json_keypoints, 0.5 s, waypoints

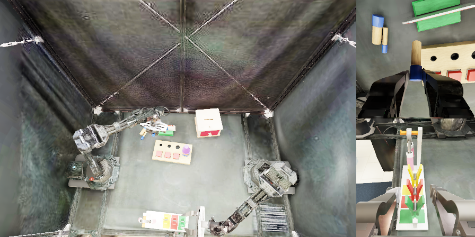R -249 -18 152, 6 86 -51, 100 -7 0, 46. L 211 166 128, -9 8 -99, -25 -97 -5, 20. Camera -231 -4 1239, 44 2 -90, 3 -100 -1
{"right": {"points": [-256.6, -121.2, 212.4, -281.7, -15.5, 151.8, -216.0, -20.4, 151.8]}, "left": {"points": [221.9, 157.0, 246.9, 206.3, 147.1, 126.7, 216.1, 185.6, 128.8]}}

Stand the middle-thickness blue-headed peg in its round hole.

{"right": {"points": [-256.7, -121.1, 212.5, -281.7, -15.4, 151.7, -215.9, -20.4, 151.8]}, "left": {"points": [258.4, 78.9, 227.4, 191.1, 72.1, 127.8, 192.5, 92.0, 127.5]}}
